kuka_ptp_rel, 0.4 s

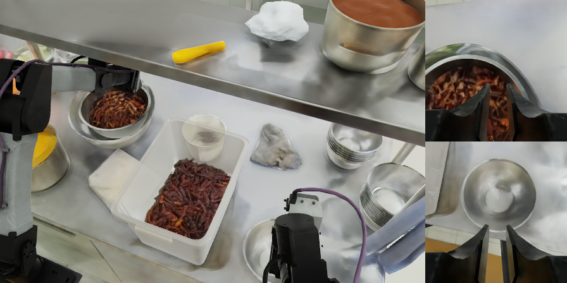R joints 32 49 25 -21 14 14, 222 -202 207, 71 16 -68, 21 -98 0, 21. L joints 9 132 92 6 9 9, 602 373 169, 84 -2 -55, -6 -100 -5, 21. Camera -61 -153 872, 58 23 -78, 37 -93 0

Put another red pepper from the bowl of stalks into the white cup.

R: GRIP(22.4)
L: PTP_REL {A1 0.16, A2 3.02, A3 0.32, A4 -8.94, A5 -2.14, A6 -1.88}
L: GRIP(21.7)
